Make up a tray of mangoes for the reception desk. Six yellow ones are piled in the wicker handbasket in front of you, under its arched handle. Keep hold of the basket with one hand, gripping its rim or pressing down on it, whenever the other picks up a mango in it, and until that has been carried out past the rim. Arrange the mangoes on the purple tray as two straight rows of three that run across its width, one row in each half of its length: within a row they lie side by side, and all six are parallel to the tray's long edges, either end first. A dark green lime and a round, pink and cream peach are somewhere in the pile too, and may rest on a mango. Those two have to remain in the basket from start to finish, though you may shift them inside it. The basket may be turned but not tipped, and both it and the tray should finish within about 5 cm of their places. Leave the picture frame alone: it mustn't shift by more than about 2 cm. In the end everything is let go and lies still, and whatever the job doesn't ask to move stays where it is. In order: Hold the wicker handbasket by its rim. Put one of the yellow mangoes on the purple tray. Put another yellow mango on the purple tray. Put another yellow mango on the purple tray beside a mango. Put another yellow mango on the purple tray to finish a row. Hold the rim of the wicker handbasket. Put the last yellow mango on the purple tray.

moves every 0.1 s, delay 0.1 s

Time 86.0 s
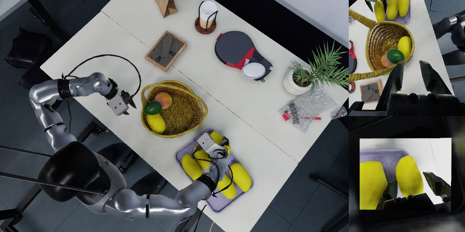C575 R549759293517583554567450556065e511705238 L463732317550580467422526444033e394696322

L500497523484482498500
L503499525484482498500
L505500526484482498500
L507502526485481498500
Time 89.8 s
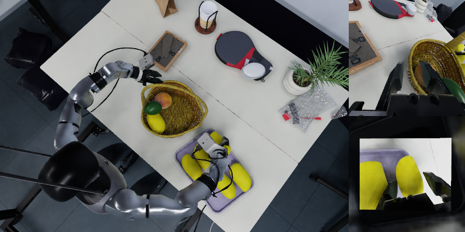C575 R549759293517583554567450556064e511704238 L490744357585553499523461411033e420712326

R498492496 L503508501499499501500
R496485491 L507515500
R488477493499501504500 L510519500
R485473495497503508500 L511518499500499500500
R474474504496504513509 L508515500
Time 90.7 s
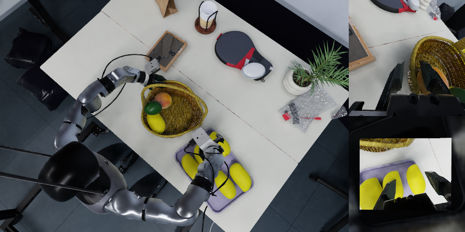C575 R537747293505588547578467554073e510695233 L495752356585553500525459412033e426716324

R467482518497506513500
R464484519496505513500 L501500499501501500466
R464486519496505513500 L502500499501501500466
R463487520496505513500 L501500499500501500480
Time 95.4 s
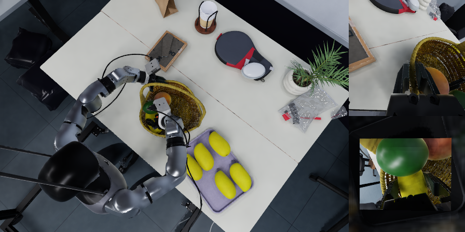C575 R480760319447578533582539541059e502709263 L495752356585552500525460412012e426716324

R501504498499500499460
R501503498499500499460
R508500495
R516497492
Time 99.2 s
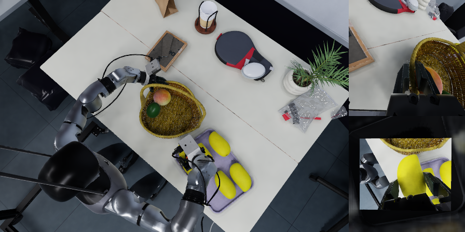C575 R515740279472589537584504554058e507692222 L496752355585552499524460412012e426716324

R512511473495499497490
R513510473492499499490
R515510469489499500490
R521513461486500500490
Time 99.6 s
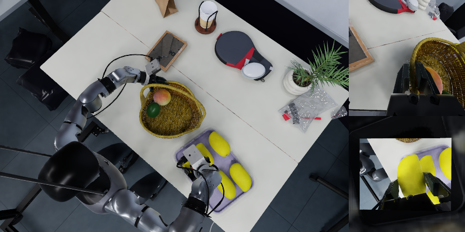C575 R520742269475592530583504556058e506691218 L496752355585552499524460412012e426716324

R515510471490500500490
R516510472489500500490
R518510468486501500490
R521512465484501500490
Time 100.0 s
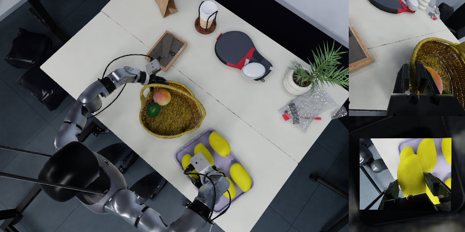C575 R527744260476595519582510556058e506692217 L496752355585552499524460412012e426716324

R514509474488501501490
R512510477491501501490
R510511479492500500490
R510512479492500500490
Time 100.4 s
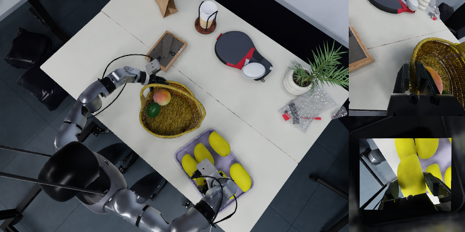C575 R532746252476597508582516555058e507693219 L496752355585552499524460412012e426716324

R508511482493500500490
R506510484494500500490
R504508486495500500490
R503508487495500501490
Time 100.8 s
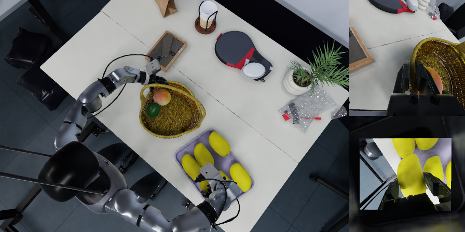C575 R535749248478598503582517555058e507694220 L496752355585552499524460412012e426716324

R503508488495501501490
R503508487495501501490
R503507487495501501490
R501507490496501501490
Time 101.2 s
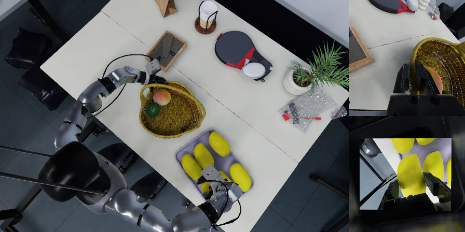C575 R537750245479598500582518555058e508695221 L496752355585552499524460412012e426716324

R500506492496501501490
R499505493497501501490
R499505494497501502490
R498504494498501502490
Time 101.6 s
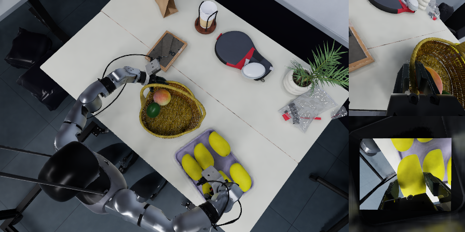C575 R538750245479598499582518555058e508695221 L496752355585552499524460412012e426716324

R498504493498501502490
R498503495
R499502497
hold
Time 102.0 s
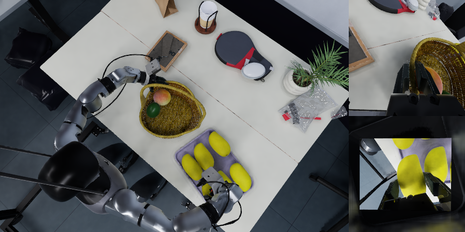C575 R537751243478597497581520554058e508695221 L496752355585552499524460412012e426716324

hold
hold
hold
R499509500502501500490
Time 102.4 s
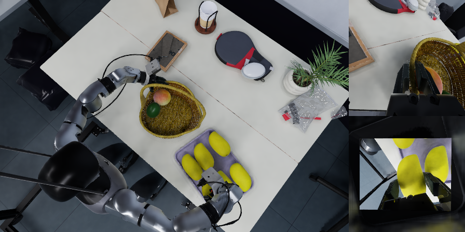C575 R537751243478597497582521554058e508696221 L496752355585552499524460412012e426716324

R499516500504501499490
R499516501505501499490
R500513502505500499490
R501511501505500499490
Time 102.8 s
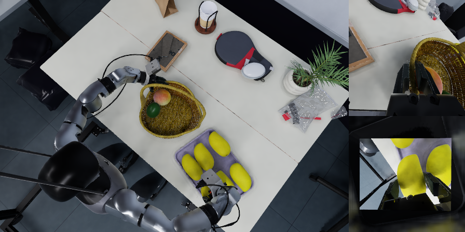C575 R537756242478598500582519554058e508697220 L496752355585552499524460412012e426716324

R502510501504500499490
R501509502504500499490
R501507502503500499490
R502507502
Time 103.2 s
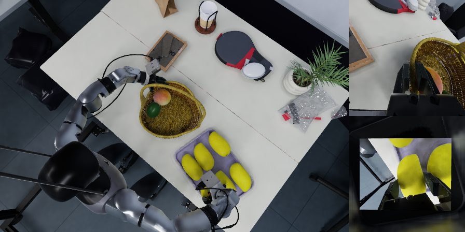C575 R537759242478598504582516554058e508698220 L496752355585552499524460412012e426716324

R503507502502500500490
R504507502
R503504502502501499514
R502501501501501499508
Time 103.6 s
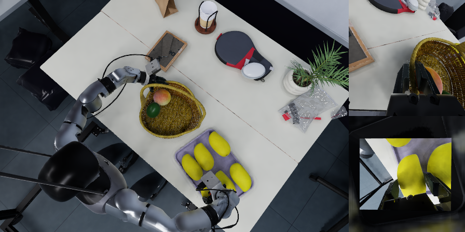C575 R537762242478597506582516554059e508700221 L496752355585552499524460412012e426716324

R500500501501500500506
hold
hold
hold
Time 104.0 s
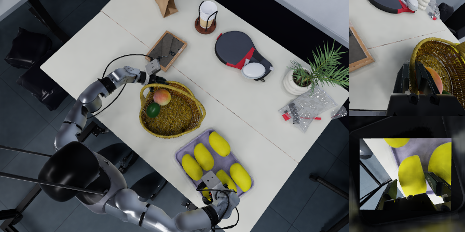C575 R538762243479597507583514554066e508700221 L496752355585552499524460412012e426716324

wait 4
R500491501 L499500500500500501523
R499481502500501499500 L499500500500500501523
R494472505500503495500 L500500499499501500517
R490470505500505490500 L505496496499502498500
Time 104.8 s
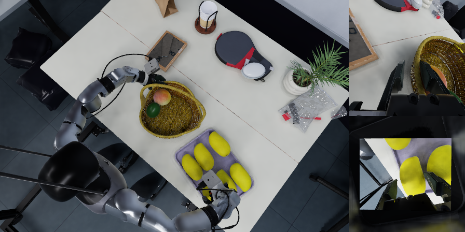C575 R538758243480598508584513553066e508698220 L494753357584554501527460412032e426716324

R489468509499501495500 L501490498
R492465511498497502500 L497484499
R497467512499495506500 L494483501
R503460513499497504500 L490477502
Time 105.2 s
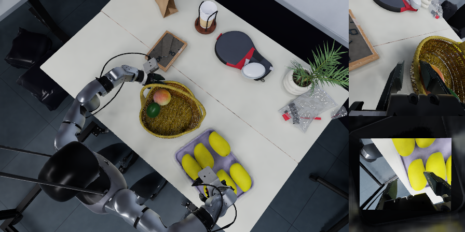C575 R534746246482598508584511553066e505692216 L493751357584554501526461412033e424715325

R506452515 L487470503
R505464512 L487469504
R501487499498502502500 L492475500
R497512487494503505500 L495482498
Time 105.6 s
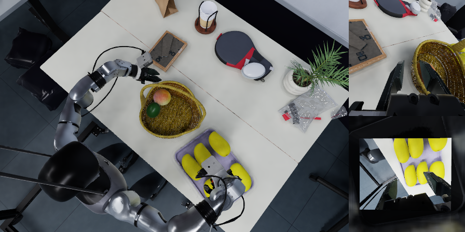C575 R537731253482598510583509556066e506687221 L487744359584555501527461412033e419711326

R499503497 L496484499
L498486499
R500498502 L499487499
R500498502 L498487499
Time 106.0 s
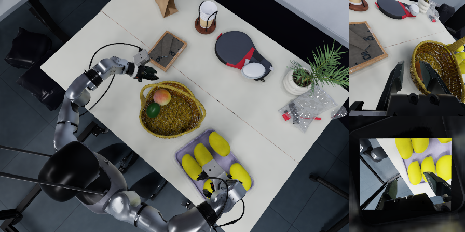C575 R536733250479598507584514553066e506687221 L485740360584555501526461412033e417709327

R500499502 L498487499
L499487499
L501490499
L502492499
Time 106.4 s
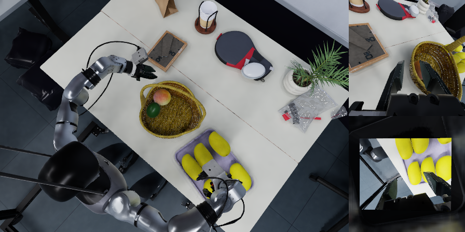C575 R536733250479598507583514553066e506687221 L484738360584555501526461412033e416708327

L502494499
L501494500
L501494500
L502495500
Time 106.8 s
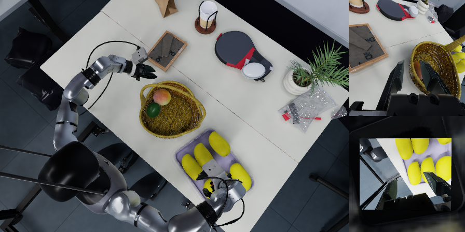C575 R536733250479598507583514554066e506687221 L484737360584555500526461412033e416707327

L502496500
L501497500
L501498498
L501499499
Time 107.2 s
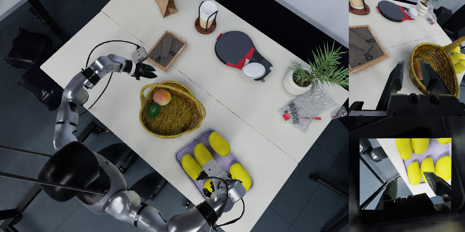C575 R536733250479598507583514554066e506687221 L484736360584554500526460412033e416707327

hold
hold
hold
hold
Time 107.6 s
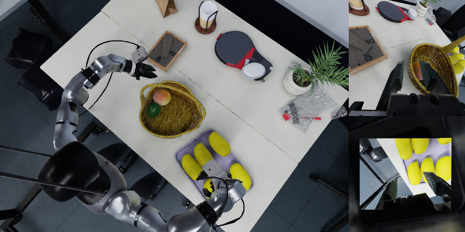C575 R536733250479598507583514554066e506687221 L484736360585553500525460412033e416707327

hold
hold
hold
hold
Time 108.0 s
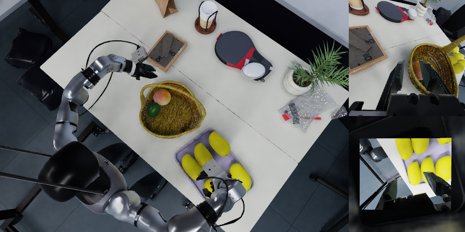C575 R536733250479598507583514554066e506687221 L484736360585553500525459412033e416707327

hold
hold
hold
hold
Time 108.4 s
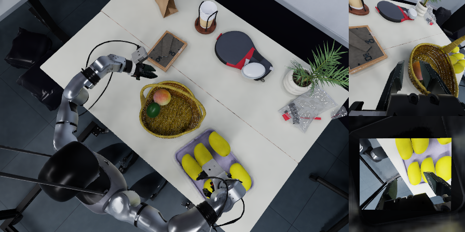C575 R536733250479598507583514554066e506687221 L484736360585553500525459412033e416707327

hold
hold
hold
hold
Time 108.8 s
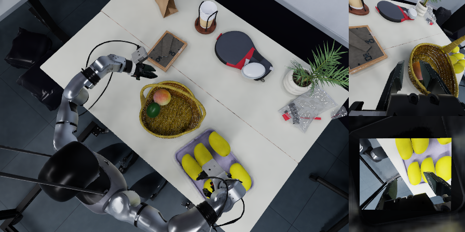C575 R536733250479598507583514554066e506687221 L484736360585553500525459412033e416707327

done
